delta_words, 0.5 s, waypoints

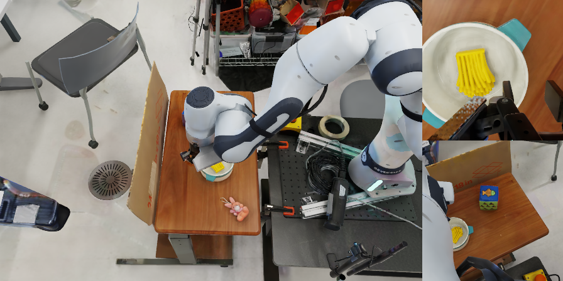R -37 984 524, -2 100 1, -89 -2 -46, 36. Camera 1081, 0 85 52, 100 1 0

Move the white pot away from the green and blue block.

R left 6 down 46 tipright 2 open 1
